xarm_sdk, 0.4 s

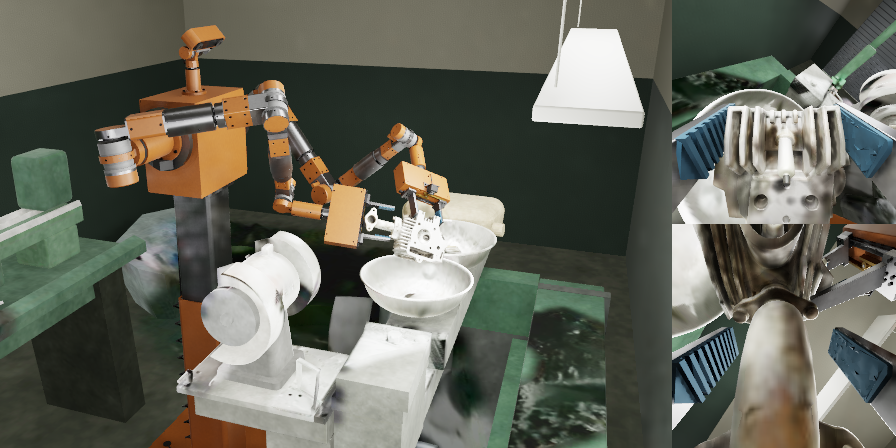R 566 0 249, 96 25 -14, -2 55 83, 76. L 653 91 249, 34 -79 -51, -71 -57 41, 74. Camera 1031 -1678 880, -32 88 -34, 94 34 0
right.set_servo_cartesian([565.8, 0.3, 248.7, 99.5, 32.2, 110.0])
right.set_gripper_position(729)
left.set_servo_cartesian([652.8, 91.1, 249.0, 140.9, -48.9, -19.7])
left.set_gripper_position(715)

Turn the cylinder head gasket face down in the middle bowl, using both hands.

right.set_servo_cartesian([565.8, 0.3, 248.7, 99.6, 32.2, 110.0])
right.set_gripper_position(230)
left.set_servo_cartesian([652.8, 91.1, 249.0, 140.8, -48.9, -19.6])
left.set_gripper_position(318)
